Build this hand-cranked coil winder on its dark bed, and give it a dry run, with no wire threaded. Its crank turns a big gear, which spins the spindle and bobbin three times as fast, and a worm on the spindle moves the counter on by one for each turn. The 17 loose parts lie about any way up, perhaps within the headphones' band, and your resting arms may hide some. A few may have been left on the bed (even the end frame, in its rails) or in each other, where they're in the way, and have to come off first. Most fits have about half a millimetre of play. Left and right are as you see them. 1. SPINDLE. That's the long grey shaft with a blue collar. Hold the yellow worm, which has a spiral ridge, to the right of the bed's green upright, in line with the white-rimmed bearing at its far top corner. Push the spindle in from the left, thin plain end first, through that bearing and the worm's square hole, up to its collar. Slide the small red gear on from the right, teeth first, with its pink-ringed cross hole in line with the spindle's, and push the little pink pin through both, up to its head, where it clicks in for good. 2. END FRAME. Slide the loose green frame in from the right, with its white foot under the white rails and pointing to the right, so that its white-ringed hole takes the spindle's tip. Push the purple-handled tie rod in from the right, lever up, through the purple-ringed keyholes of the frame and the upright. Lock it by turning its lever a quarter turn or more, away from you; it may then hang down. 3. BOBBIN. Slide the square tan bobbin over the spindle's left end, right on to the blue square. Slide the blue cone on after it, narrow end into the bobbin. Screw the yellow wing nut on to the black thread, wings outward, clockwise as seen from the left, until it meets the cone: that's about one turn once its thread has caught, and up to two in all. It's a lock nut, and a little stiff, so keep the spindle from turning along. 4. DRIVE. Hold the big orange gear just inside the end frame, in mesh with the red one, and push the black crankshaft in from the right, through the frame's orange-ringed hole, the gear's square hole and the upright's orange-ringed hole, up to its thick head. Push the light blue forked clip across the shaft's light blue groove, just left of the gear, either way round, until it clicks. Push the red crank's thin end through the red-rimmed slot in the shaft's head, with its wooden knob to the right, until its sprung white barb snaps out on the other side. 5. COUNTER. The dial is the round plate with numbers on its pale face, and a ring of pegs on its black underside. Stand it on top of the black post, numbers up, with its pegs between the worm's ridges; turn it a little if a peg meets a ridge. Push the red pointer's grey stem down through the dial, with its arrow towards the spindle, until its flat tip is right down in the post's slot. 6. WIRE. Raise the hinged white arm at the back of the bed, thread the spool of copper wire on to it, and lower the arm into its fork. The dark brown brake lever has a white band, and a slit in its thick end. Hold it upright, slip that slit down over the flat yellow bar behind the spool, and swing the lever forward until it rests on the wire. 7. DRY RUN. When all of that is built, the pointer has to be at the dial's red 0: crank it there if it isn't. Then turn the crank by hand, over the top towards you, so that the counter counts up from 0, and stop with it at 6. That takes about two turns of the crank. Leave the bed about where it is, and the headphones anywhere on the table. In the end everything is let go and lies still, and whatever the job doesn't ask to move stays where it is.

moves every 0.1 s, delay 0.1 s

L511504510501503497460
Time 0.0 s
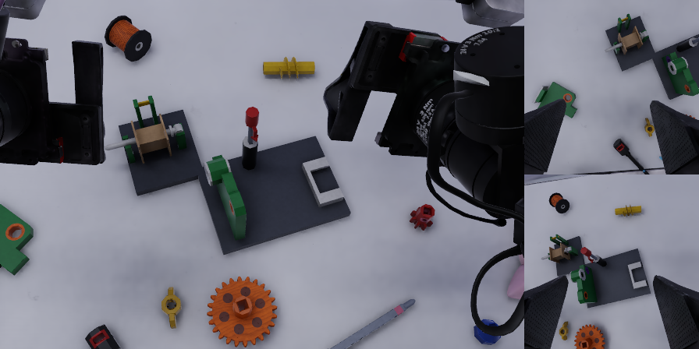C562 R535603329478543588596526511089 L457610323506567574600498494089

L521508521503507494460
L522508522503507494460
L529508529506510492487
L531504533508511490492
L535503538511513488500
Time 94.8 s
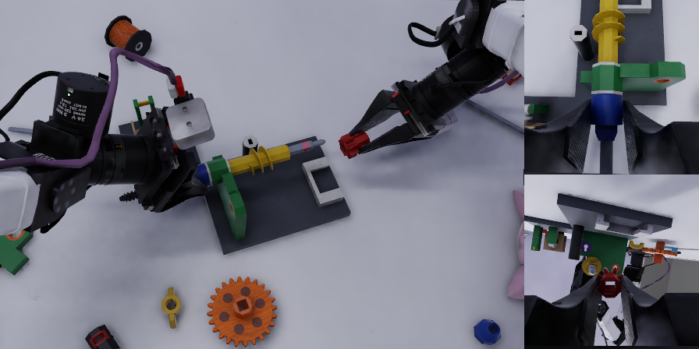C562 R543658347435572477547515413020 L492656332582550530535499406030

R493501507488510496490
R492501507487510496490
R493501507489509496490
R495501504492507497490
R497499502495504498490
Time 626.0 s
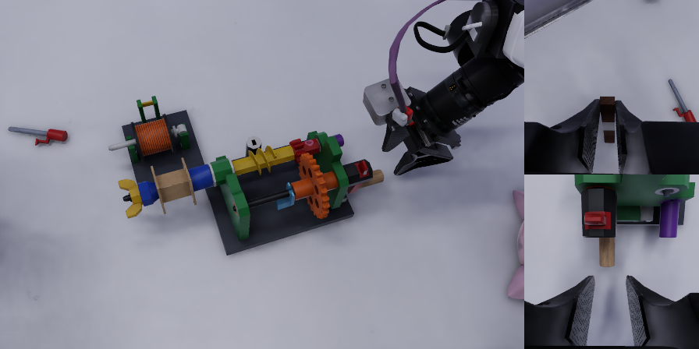C562 R554659340440577480467499594032 L404650330439556557557481580015

L523459541514513515490
L528458540514513514490
L529457539515512514490
L533456539515512514490
L536455537516512513490
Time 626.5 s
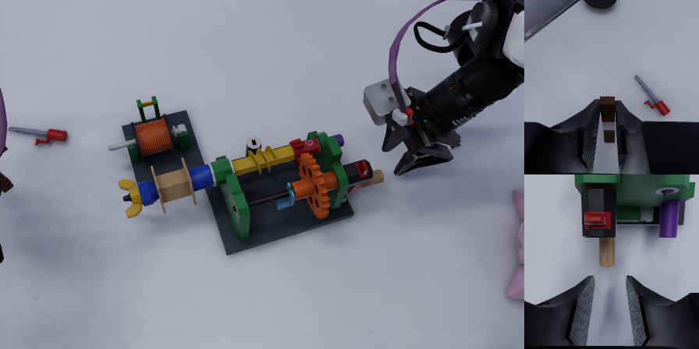C562 R554659340440577480467499594032 L415645339443543570573488567015

L537455535516511512490
L538456533516510511490
L526460528514507508490
L528461527515506507490
L530462525515506507490
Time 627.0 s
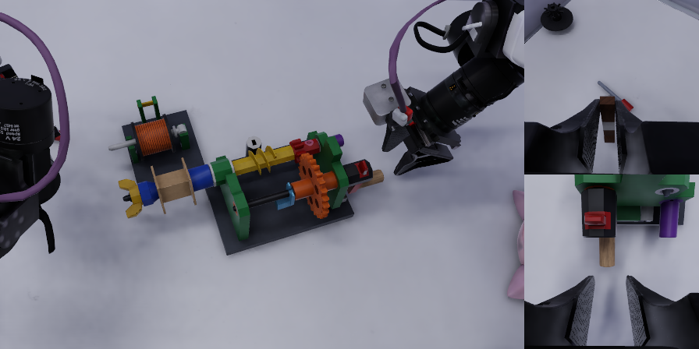C562 R554659340440577480467499594032 L430640347450531581584494554015

L539461527515508507490
L533464523514507505490
L532464524514506504490
L532465524514506504490
L530467522513505503490
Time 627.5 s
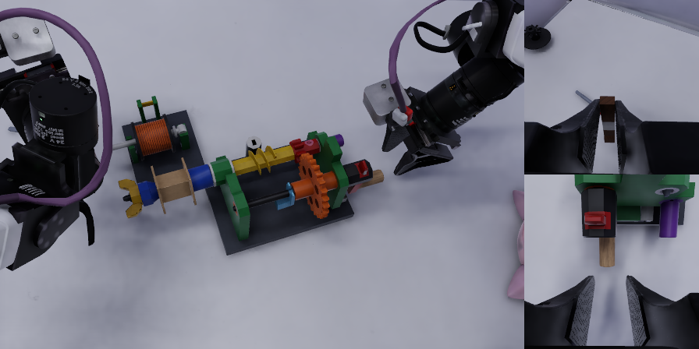C562 R554659340440577480467499594032 L442636352455521587589498546015

L534470522513506503490
L532471522513505502490
L532472524513505502490
L533473523512506501490
L523473518511504500490
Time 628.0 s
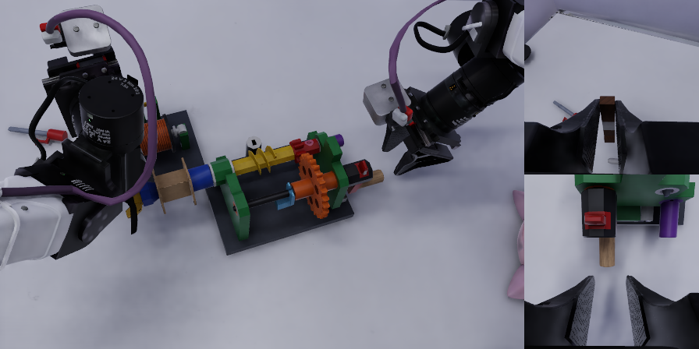C562 R554659340440577480467499594032 L454636358460514591592502540015

L520473515511503499490
L519474514511503499490
L521476514511504499490
L517478513509503499490
L515477512509503499490
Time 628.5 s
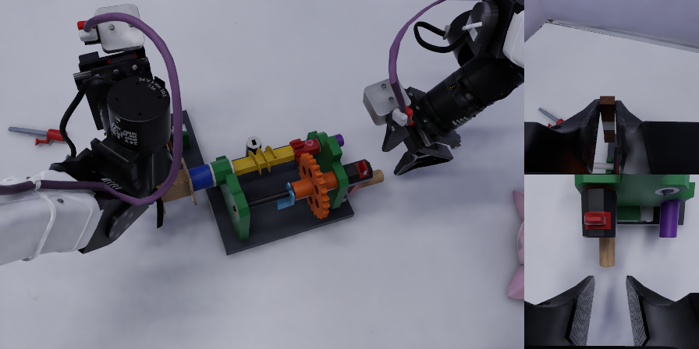C562 R554659340440577480467499594032 L461635361463510592593504537015

L513476511509502498490
L514477511509503498490
L515479510509503498490
L514479510509503498490
L514479510509503498490
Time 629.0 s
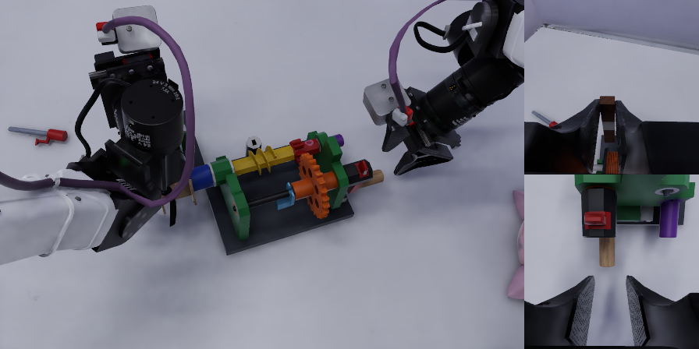C562 R554659340440577480467499594032 L465635362464507593593505536015

L512477510508503497490
L512476509508504497490
L511476509508504496490
L511476509508504496490
L511476509508504496490
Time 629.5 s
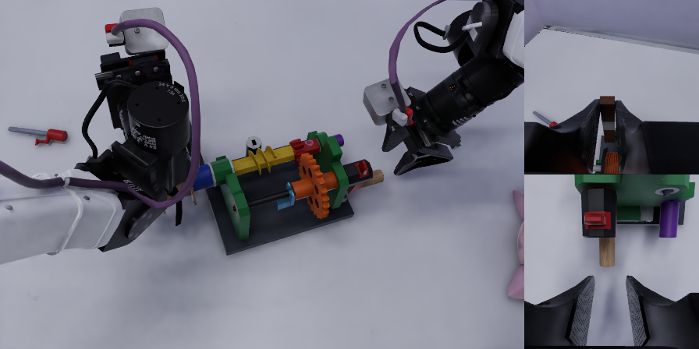C562 R554659340440577480467499594032 L465636362463507593593506537015

L511477509508504495490
L510479508508504495490
L509483507507504495490
L509485506507504494490
L507490504505503496490
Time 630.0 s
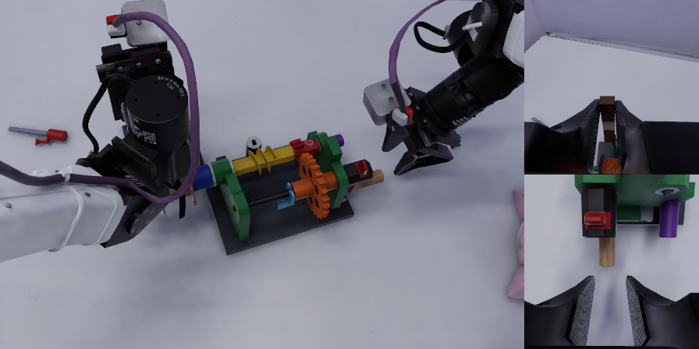C562 R554659340440577480467499594032 L467631364465503594594503535015

hold
L495508498497499502490
L494510497496498502490
L494510497496498502490
L494510497496498503490
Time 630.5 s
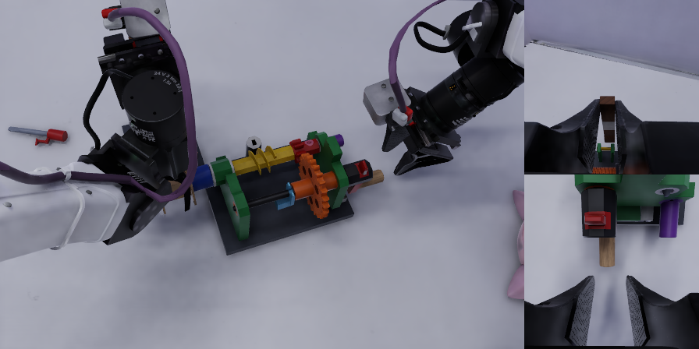C562 R554659340440577480467499594032 L469628365468499595595497532015

L494509497496498503490
L495508498497499503490
L496506498498499502490
L497504498
L499501499
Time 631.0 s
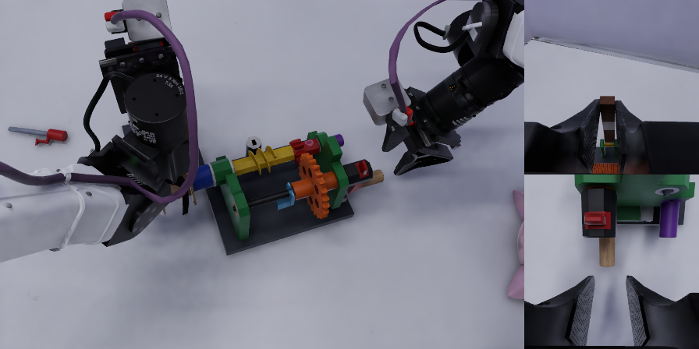C562 R554659340440577480467499594032 L469630364468501595595500532015

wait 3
L500501500
L500502500
L501504500502500501490
L501506500
L501506500503500501490
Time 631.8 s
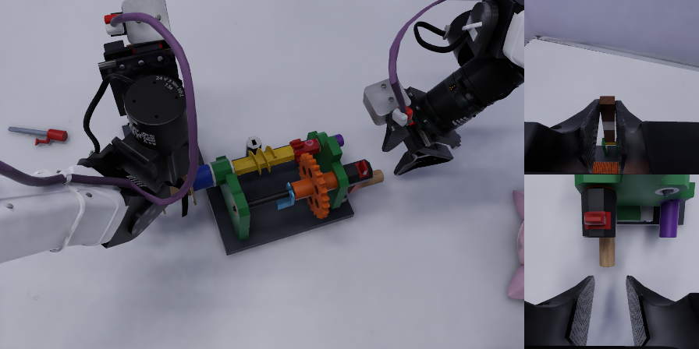C562 R554659340440577480467499594032 L468631364467501594594500533015

L501504500503500501490
L501499500504500500490
L501497500503500500490
L501497500
L502497500
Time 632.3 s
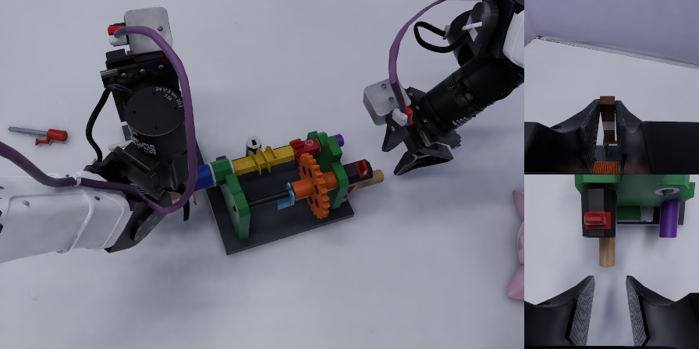C562 R554659340440577480467499594032 L468633364466500594594501534015

L502498500
L502498500
L502498500
L502499500
hold
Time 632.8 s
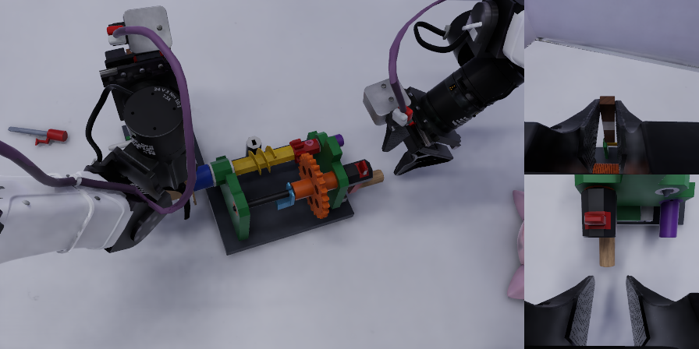C562 R554659340440577480467499594032 L468632364466498594594501534015

hold
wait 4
L501501500499500499490
L502501500497501498490
L502501500497501498490
L502500500
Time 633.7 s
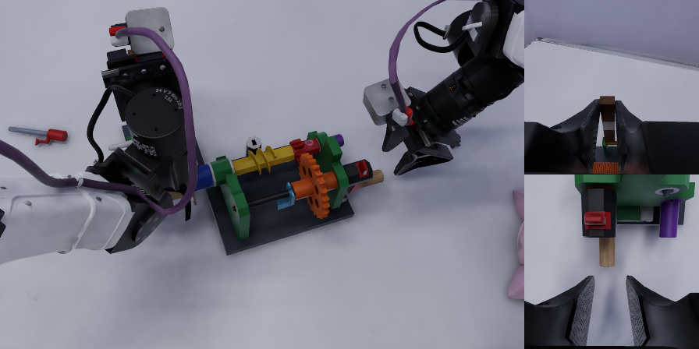C562 R554659340440577480467499594032 L468633364467499594594501533015

L502498500
L502498500
L502498500
L501498500
L501498500
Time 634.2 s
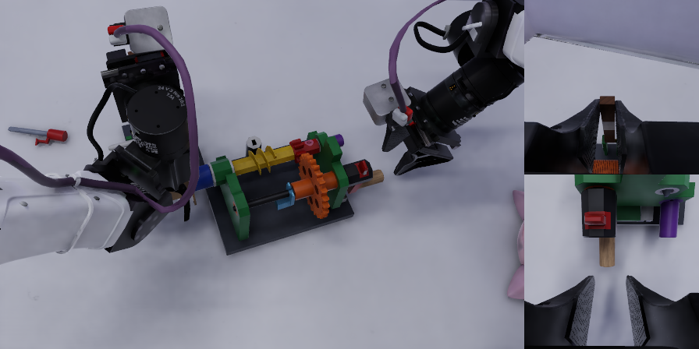C562 R554659340440577480467499594032 L469634364467501594594500533015

L500495501
L499492501
L499492501
L499493501
L499493501
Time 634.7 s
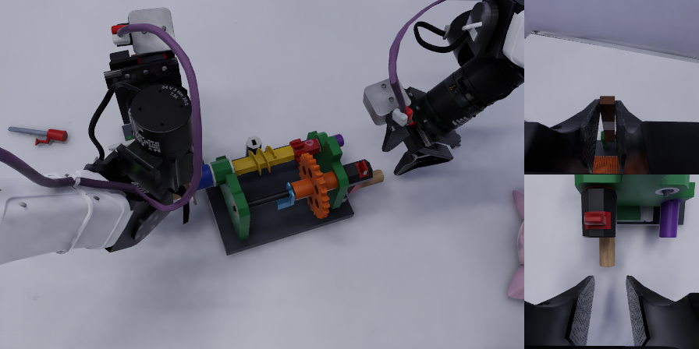C562 R554659340440577480467499594032 L469634364468503595595502532014

L499493501
L499494501
L499495501
L499496501
L499496501
L500497500
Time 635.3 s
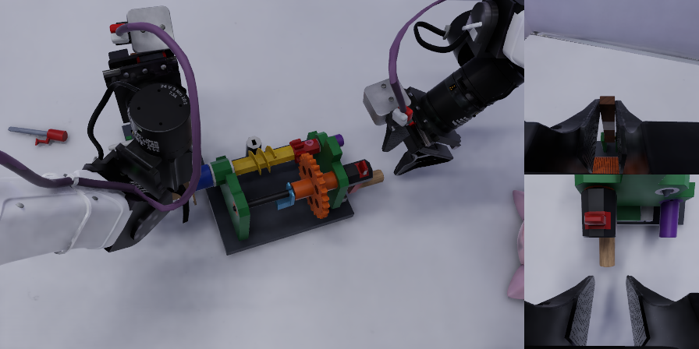C562 R554659340440577480467499594032 L469634364468502595595501532014

L500497500
hold
hold
hold
hold
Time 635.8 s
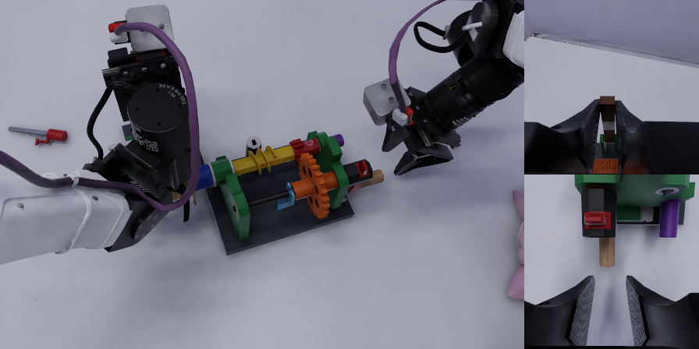C562 R554659340440577480467499594032 L469633364468501595595500532014

hold
L499501499
L499503499
L499504499
L499506499
L499508499
L499510499
L500512499
L499515499
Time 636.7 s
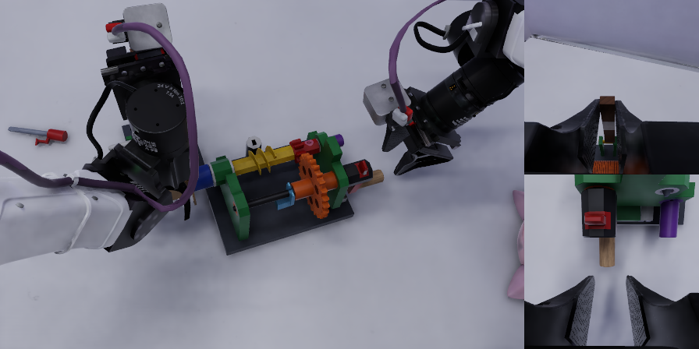C562 R554659340440577480467499594032 L469632364468500595595498532014

L500517499498500502490
L499520499497500502490
L499522498497500503490
L499526498496500503490
L499528498495500504490
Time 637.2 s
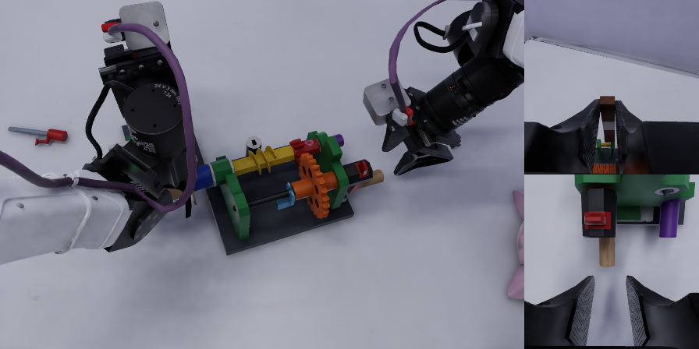C562 R554659340440577480467499594032 L469630364467498594594495533014

L499530498494500504490
L499530498494500505490
L499529498494500505490
L499529498494500505490
L499529498494501505490
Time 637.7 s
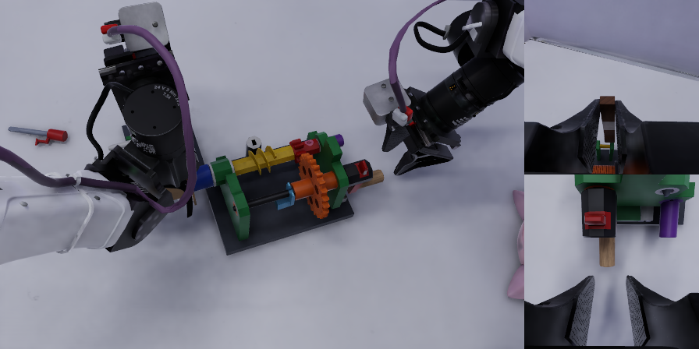C562 R554659340440577480467499594032 L469630364467497594594495533014

L499526498494501504490
L499517498496501503490
L500516498495501503490
L500516498495501503490
L500500500500500500490
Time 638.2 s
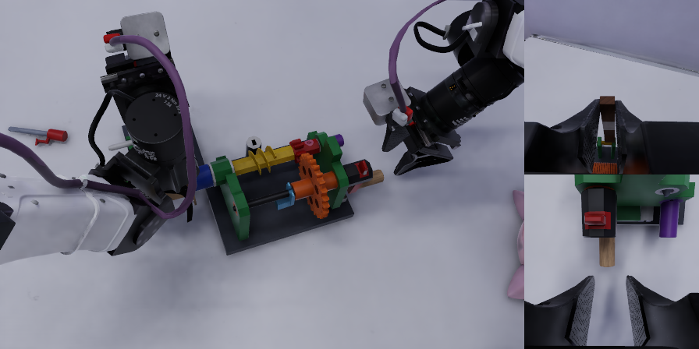C562 R554659340440577480467499594032 L469633364466497594594495533015

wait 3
L501499499496500502490
L501497498493501504490
L501497498493500503490
L500497498494500503490
L500496499495500502490
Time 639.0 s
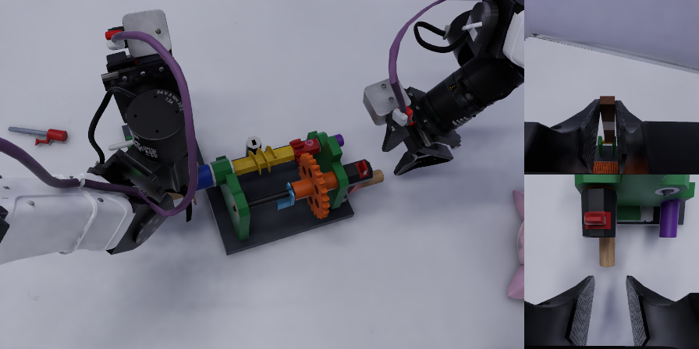C562 R554659340440577480467499594032 L469633364467499594594497533014

L500496499496500502490
L500496498497500502490
L500496498497500501490
L499497498
L500496499
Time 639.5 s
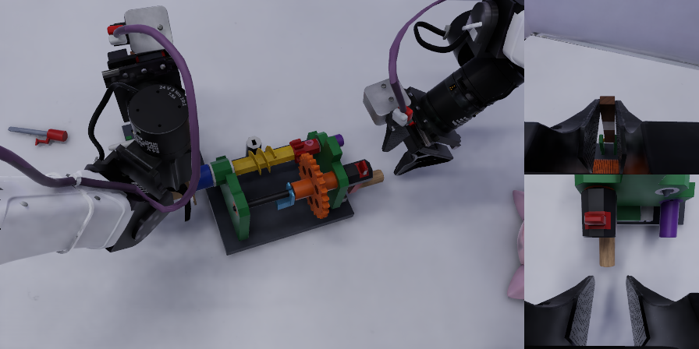C562 R554659340440577480467499594032 L469634364467502594594500533014

L500492500
L500491500
L499492500
L499492500
L499493500
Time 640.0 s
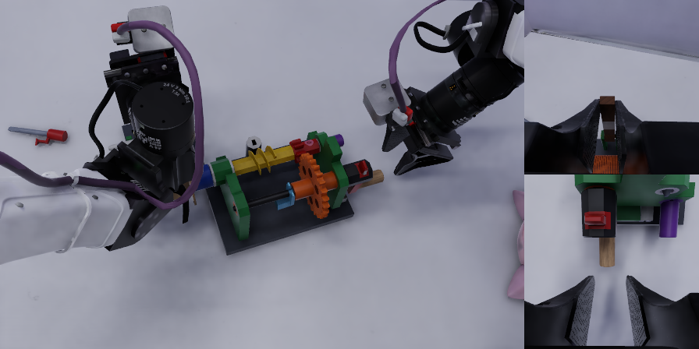C562 R554659340440577480467499594032 L469635364467504594595502532014

L500493500
L499493500
L499493500
L499494500
L499494501
L499495501
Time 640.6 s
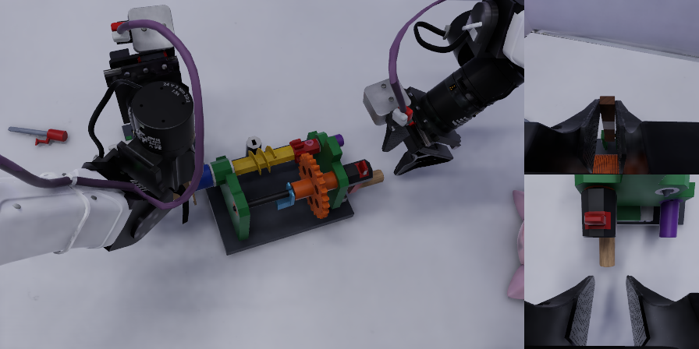C562 R554659340440577480467499594032 L469634363468504595595502532014

L499495501
L499495501
L499495501
L499496501
L499496501
L500497501
L502499501
L504499502
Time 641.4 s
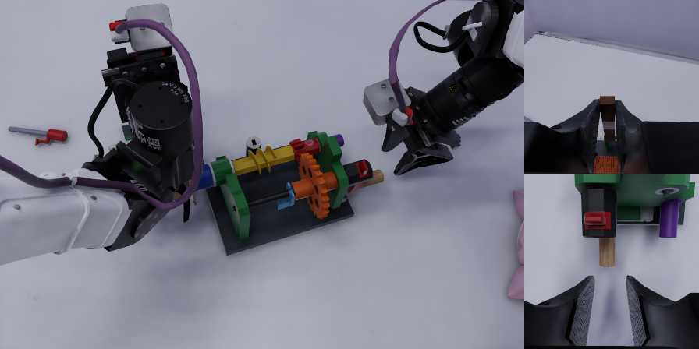C562 R554659340440577480467499594032 L468633363466503594594502534014

L504499502
L504500502
L504500502
L504500502
L504500502
L504501502
L504501503
L503501502
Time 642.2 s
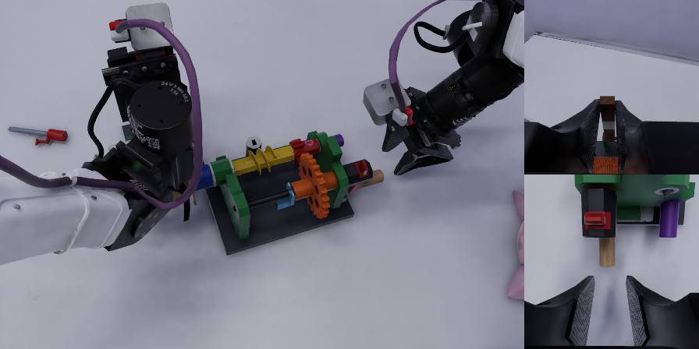C562 R554659340440577480467499594032 L469633363466503594594501534014

L503502502
L502504501
L502504501
L502504501
L502504501
L502504501
L501505500
L501506500
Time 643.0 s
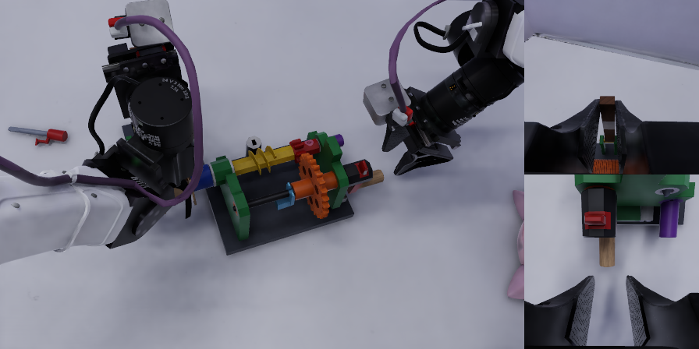C562 R554659340440577480467499594032 L469631364466502594594500534015

L501506500
L501506500
L501505500
L500504500
hold
hold
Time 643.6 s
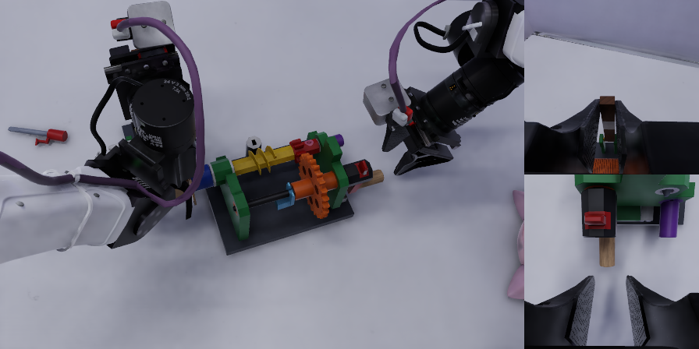C562 R554659340440577480467499594032 L469633364466502594594500534014

hold
L500501500500500501490
L500501499499500502490
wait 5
L499500500499500502490
L498500500499500503490
L499500500499500503490
hold
hold
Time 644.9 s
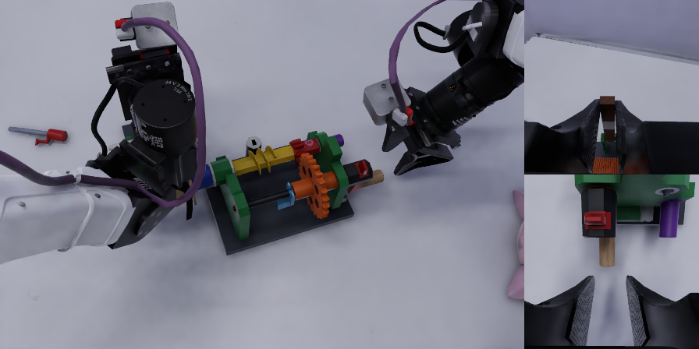C562 R554659340440577480467499594032 L470633364467503594594503533014

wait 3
L501500501500501500490
L502501501
L501502501
L501503501
L501504501
L501504501
L501503501500501500490
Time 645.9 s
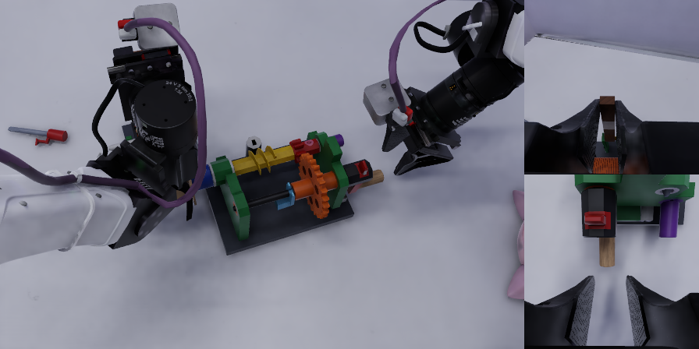C562 R554659340440577480467499594032 L470633364467503594594504533014

L501503500
L500502500
L500502500
L500502500
L500502500
L500502500
L500502500
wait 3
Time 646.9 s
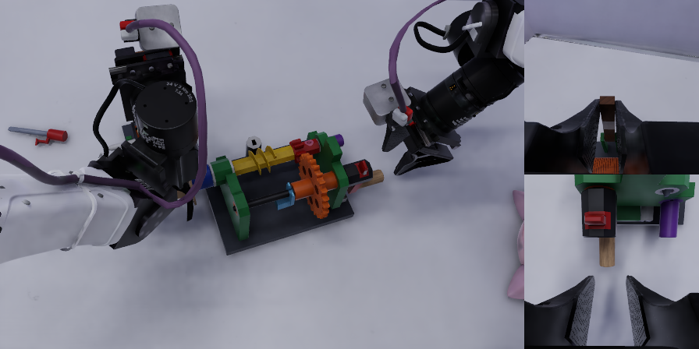C562 R554659340440577480467499594032 L470634364468503595595505532015

L499502500
L500504500499500500490
L500505500
L500507500
L500508500
L500500500
L500500500500500500490
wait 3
L499501499
L499501499
L500501498
L500502498
L499502498
L500503498
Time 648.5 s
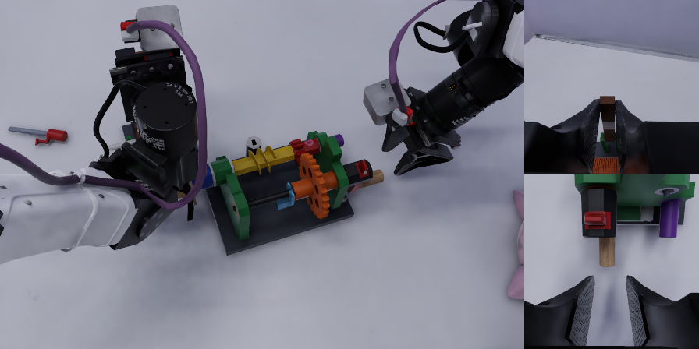C562 R554659340440577480467499594032 L470634364468502595595505532014

L500503498
L500503498
L500504498
L500504498
L500503498
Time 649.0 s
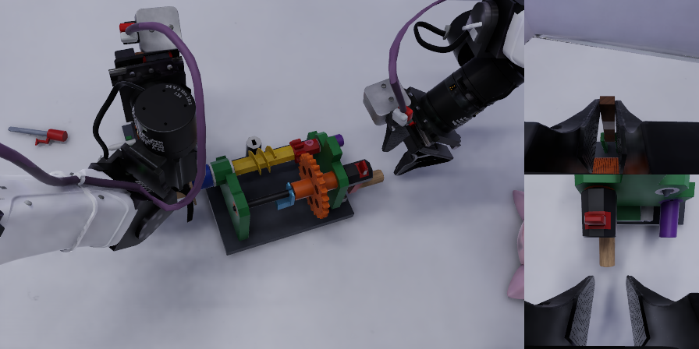C562 R554659340440577480467499594032 L470634364468502595595504532014

L500503498
L500502499
L500502499
hold
hold
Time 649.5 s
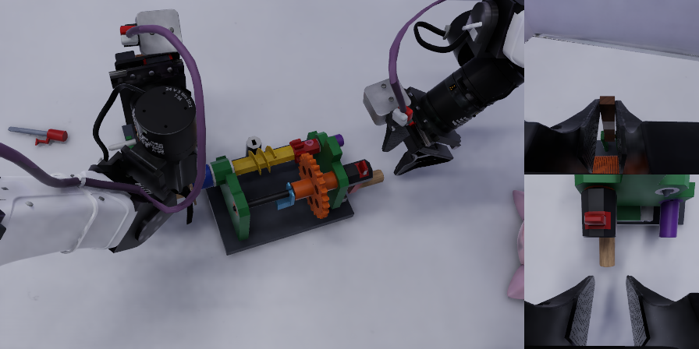C562 R554659340440577480467499594032 L470635364468502595595505532014

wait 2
L501501500
L500503500
L500504500
L500505500
L500506500
L500505500
L500505500
L500504500
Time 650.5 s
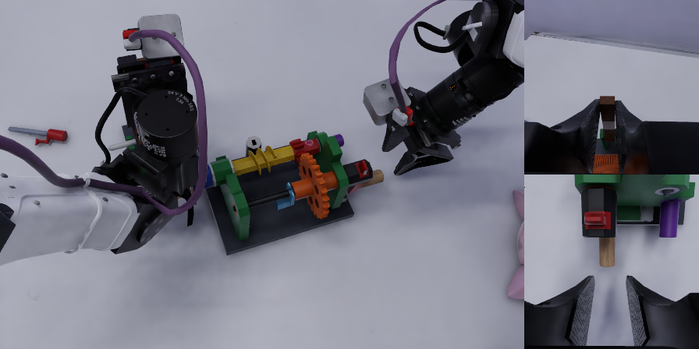C562 R554659340440577480467499594032 L470637364468503595595505532014

L500502500
L500502500
L500502500
L500502500
L500502500
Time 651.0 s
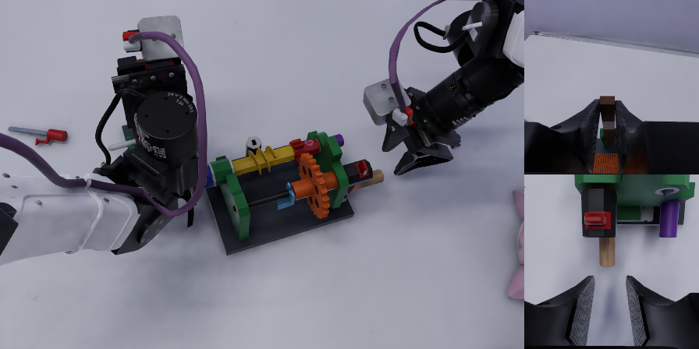C562 R554659340440577480467499594032 L470637364468503595595505532015

L500502500
L500502500
hold
hold
L500502500
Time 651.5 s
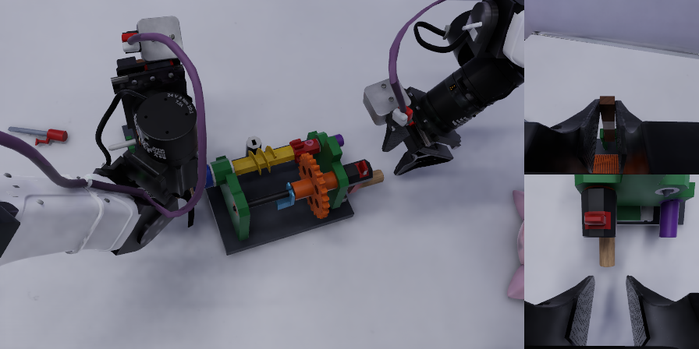C562 R554659340440577480467499594032 L470637364468502595595504532015

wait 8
L500502495497499497506
L499503489495499493500
L501504485492499492500
L505505481489501493500
L507507480488501496500
L508508480488501498500
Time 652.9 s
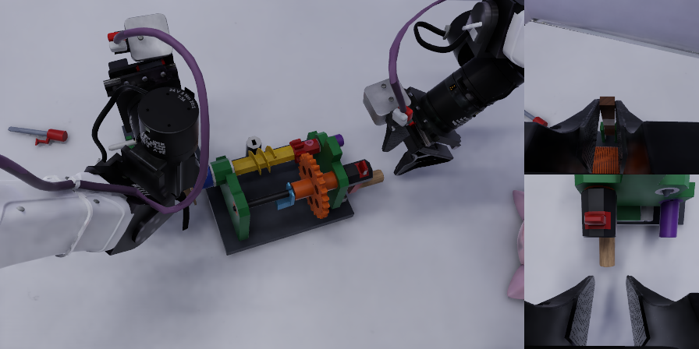C562 R554659340440577480467499594032 L469637361466508594594498534015

L507507482489501498500
L506507485490502499500
L506506486490502499500
L507506486491502499500
L506505488491502500500
